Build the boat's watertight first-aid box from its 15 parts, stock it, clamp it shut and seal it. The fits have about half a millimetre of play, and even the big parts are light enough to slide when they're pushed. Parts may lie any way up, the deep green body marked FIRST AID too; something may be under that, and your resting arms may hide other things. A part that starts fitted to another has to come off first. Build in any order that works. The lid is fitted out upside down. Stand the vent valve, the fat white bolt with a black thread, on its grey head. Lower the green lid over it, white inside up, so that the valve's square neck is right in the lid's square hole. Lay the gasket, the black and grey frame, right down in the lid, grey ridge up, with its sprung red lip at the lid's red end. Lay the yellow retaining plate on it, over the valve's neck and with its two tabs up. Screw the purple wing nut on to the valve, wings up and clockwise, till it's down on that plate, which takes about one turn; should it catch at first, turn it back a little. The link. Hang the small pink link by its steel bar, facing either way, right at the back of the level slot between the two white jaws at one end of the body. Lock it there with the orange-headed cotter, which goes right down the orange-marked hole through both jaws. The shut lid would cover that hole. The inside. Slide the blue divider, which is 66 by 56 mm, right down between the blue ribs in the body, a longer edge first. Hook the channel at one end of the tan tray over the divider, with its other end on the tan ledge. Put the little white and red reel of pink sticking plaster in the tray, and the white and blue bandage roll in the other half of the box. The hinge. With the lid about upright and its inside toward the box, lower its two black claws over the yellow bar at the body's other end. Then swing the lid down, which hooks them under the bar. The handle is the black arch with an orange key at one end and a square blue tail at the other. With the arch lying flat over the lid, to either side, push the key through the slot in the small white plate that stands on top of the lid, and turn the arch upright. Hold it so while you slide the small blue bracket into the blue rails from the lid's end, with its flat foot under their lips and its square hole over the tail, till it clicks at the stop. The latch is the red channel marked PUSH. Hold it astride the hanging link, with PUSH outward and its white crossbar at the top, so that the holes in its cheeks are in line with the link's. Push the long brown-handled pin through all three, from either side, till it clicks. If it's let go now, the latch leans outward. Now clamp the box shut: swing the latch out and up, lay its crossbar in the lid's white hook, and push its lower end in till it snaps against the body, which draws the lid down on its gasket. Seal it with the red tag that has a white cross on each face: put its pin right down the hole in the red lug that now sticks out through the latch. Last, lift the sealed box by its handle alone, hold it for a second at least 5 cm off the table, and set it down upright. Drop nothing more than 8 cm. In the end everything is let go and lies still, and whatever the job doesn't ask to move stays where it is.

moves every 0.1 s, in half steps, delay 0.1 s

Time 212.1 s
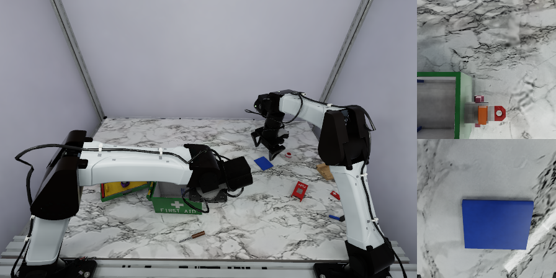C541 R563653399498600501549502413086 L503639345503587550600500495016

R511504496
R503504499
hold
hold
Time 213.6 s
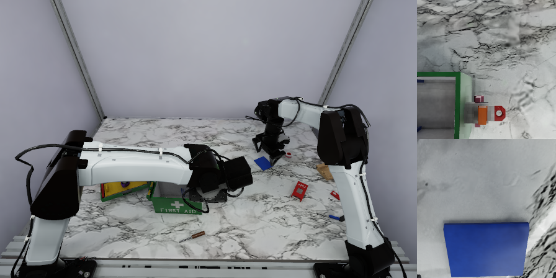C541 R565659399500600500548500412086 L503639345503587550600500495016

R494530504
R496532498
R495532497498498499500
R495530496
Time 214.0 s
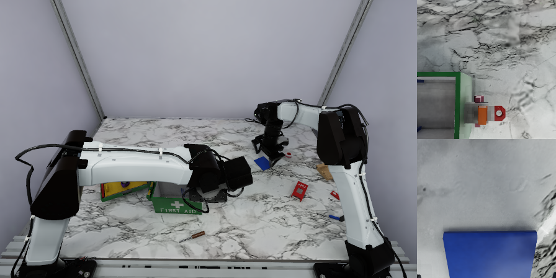C541 R565663399500600500548500412086 L503639345503587550600500495016

R496526498
R496518500
R496514500
R496512498
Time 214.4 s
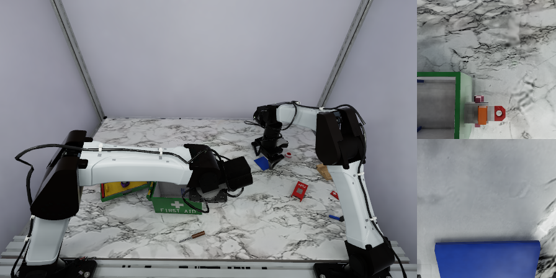C541 R565665399500600500548500412086 L503639345503587550600500495016

R496510498
R497512496
R496510498
R496508498
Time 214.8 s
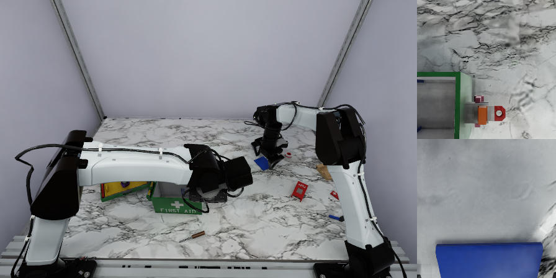C541 R565665399500600500548500412086 L503639345503587550600500495016

R496504498
R496502498
R496502498
hold
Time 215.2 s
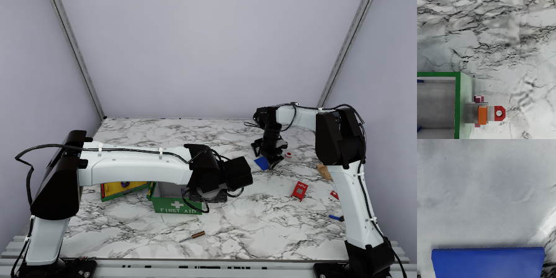C541 R565666399500600500548500412086 L503639345503587550600500495016

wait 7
R496500498
R496498498
R496498498
R496498498
R501498498499500502460
R503498499499502502460
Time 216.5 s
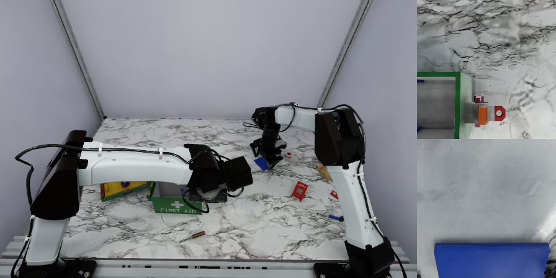C541 R564666399500600501549501413078 L503639345503587550600500495016

R504498497497502501460
R504498500499502502460
R504498500500502500460
R504498500500502500460
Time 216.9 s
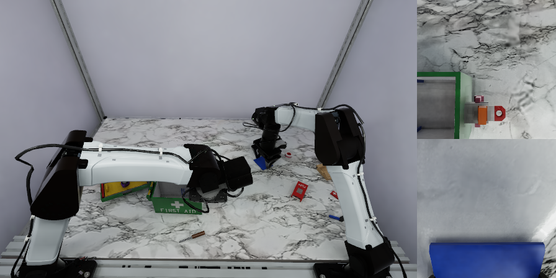C541 R564666399500600501549501413064 L503639345503587550600500495016

hold
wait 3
R502478496 L506488505500496491512
R502458496497500501490 L513476511500494482512
R484440481497498512490 L521462517500490471508
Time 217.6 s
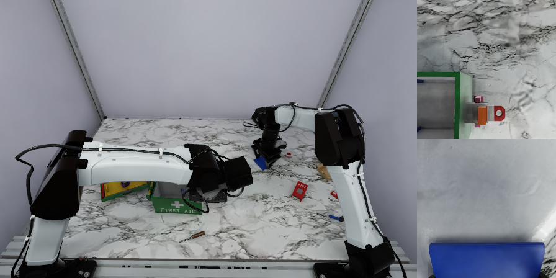C541 R564666399500600500549500413064 L503639345503587550600499496024

R464420469497494521490 L525448523500488462500
R456416472501492525490 L521442526500486462500
R444404464501490534490 L524426529502484454500
R435404451500486542490 L527412531502482450500
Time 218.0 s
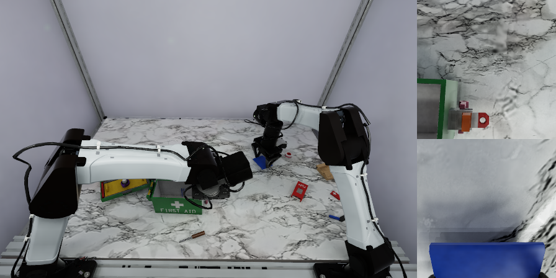C541 R561660395492600497549501413064 L506638347510586550599488500028

R424408437495484548490 L532406531503482444500
R418406430495482553490 L535404534504480442500
R417408433495482553490 L534406532504482442500
R418410439495484551490 L534410530503482444500
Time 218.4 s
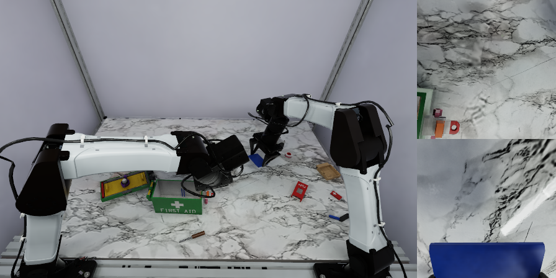C541 R551648386470595493553511416064 L511629351525581552593465509028

R429422453497486543490 L528422525503486453500
R432426452497486543490 L526422524502486454500
R431424449497486543490 L525420526503486453500
R438428453499488539490 L522422524503488457500
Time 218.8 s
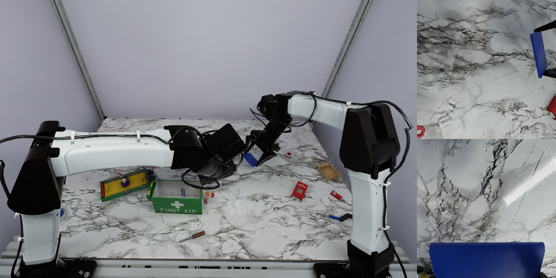C541 R543641379455589488555516418064 L515624354534577554586451514028

R438424459501488540490 L516424521504490460500
R443428466503490539490 L514428518503492466500
R448434470502490537490 L510434516502494468500
R452440475502492532490 L508438515502494472500
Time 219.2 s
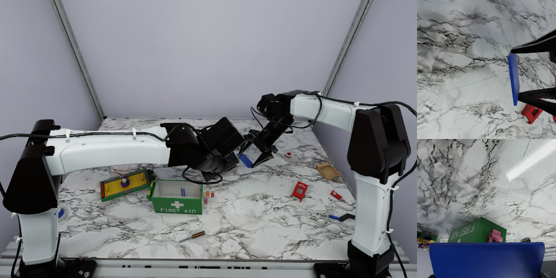C541 R537634372444581483556521420064 L517620356541572556579441518028

R459446485505494527490 L505440513503496475500
R462450486506494525490 L502444510503496479500
R468454489505496522490 L501446507504498482500
R469454490506496520490 L498450508503498484500
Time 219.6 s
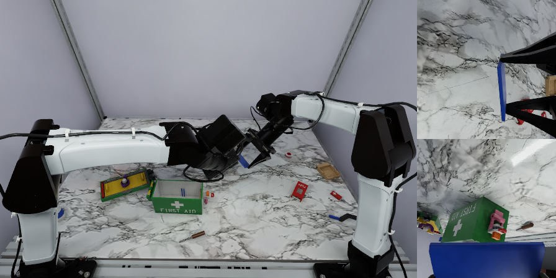C541 R533631369438575480556525421064 L519619356543570557576438520028

R471456491506496520490 L498450508503498484500
R471456491506496520490 L498450508503498484500
R471456491504496520490 L499454506504500487500
R473458491505496518490 L498468504503500490500
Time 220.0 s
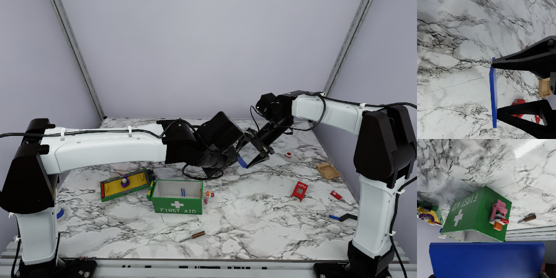C541 R531629367434572479555528421064 L519615357545568558573434520028

R477460493506498516490 L502490501
R479464497506498514490 L502508501
R483464498507498512490 L500516500
R484466501506498512490 L500516500
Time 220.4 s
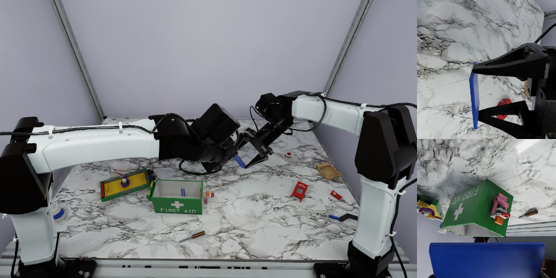C541 R530628366433571478555528422064 L519611357549565558570431519028

R484468501506498512490 L500514500
R484468501506498512490 L502510501
R486470502506498510490 L502510501
R489474504507500508490 L502510501
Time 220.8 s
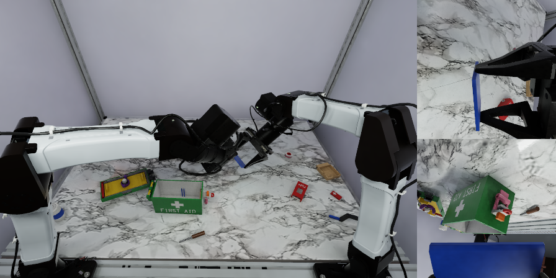C541 R529627366431569478555530422064 L518612357548565558570431519028

R493480505506500505490 L502508501
R497488507 L502508501
R497496505 L502510501
R500500504 L502508501
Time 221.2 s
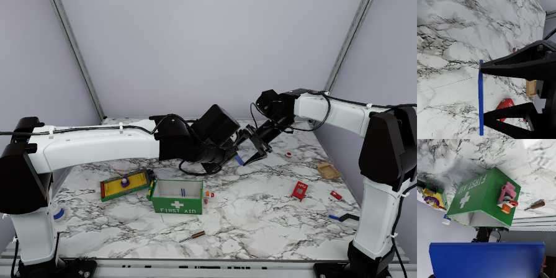C541 R528624366429568479554533423064 L518612357548565558570431519028

L500506500
hold
hold
hold
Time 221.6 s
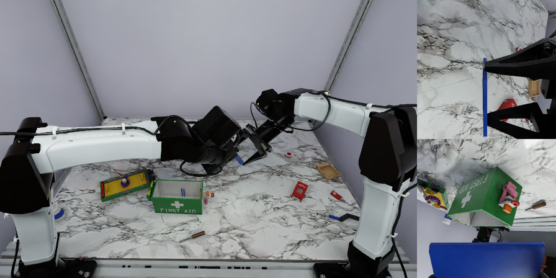C541 R528623366429568480554534423064 L519613357548566558571432519028

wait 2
L508508511
L517518519
L517518519
L523516522
L526502519504502495500
L525488517505504494500
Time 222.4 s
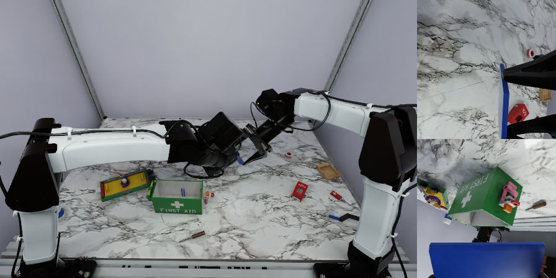C541 R528623366429568480554534423064 L519619360544569557573435522028

L525488517505504494500
L523488518505504494500
L523490518505504494500
L523492518504504495500
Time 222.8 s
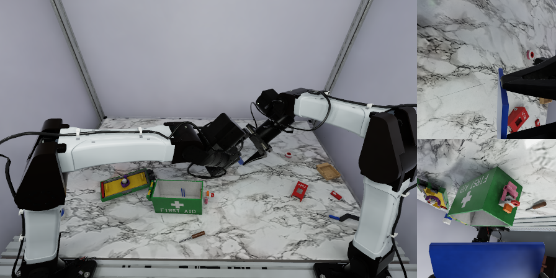C541 R528624366429568480554534423064 L521621361545569558573435521028

L523492518503502495500
L524496518503502495500
R495498496 L521496517503502495500
R493496492 L518494513503502495500
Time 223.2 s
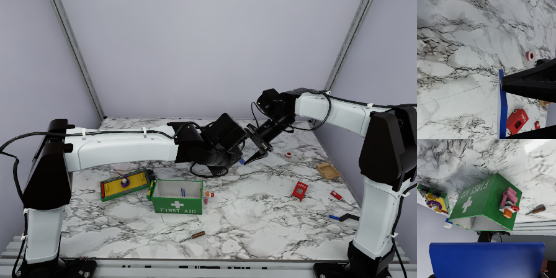C541 R529624367430569481554534423064 L522622363545568558572435521028

R494498495 L514490509504504495500
L513484506504504495500
L513482504504504495500
L511484505504504495500
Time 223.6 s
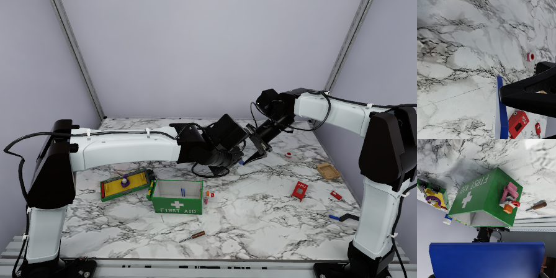C541 R528623366429568480554534423064 L523623364545568558572434521028

L511484505
L507488503
L505492503
L503496499
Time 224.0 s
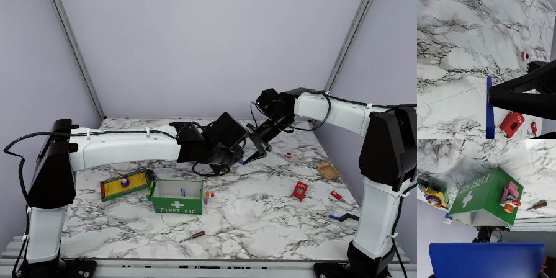C541 R527623367429568480554534423064 L524621365547567558572433519028

hold
hold
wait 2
L500500500500498500472
L500500500500498500472
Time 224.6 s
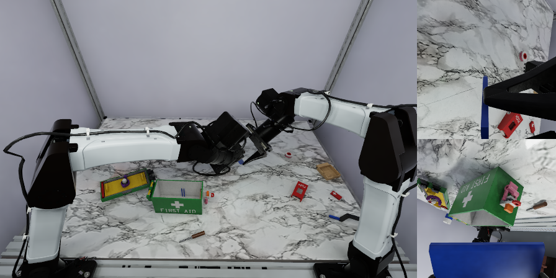C541 R527623367429568480554534423064 L525621365547566558571432519021

L498500499499500502486
hold
hold
hold
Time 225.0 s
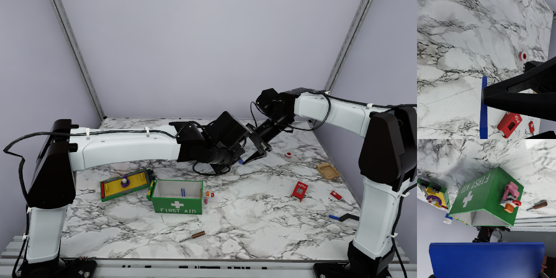C541 R527623367429567480554534423064 L525621365547566558571432519003

hold
hold
hold
hold
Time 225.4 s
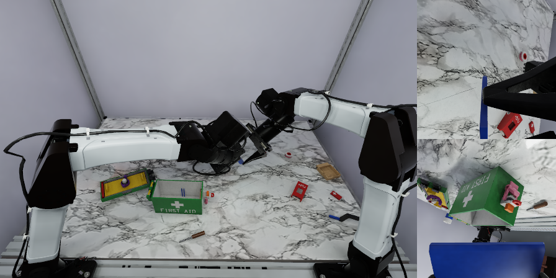C541 R527623367429567480554534423064 L525621365547566558571433519003

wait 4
R502502501498500499514
R502502501498500499514
R502502501499500497513
hold
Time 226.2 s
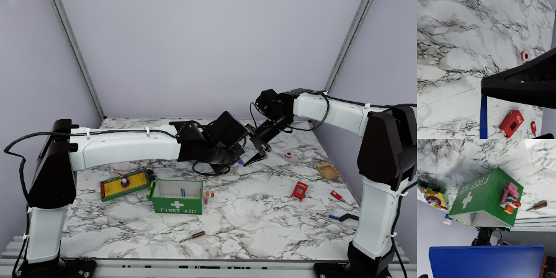C541 R527624367429567479554533423077 L524621365547567558572433519003

R503492499
R500492500
R515482501
R532472502
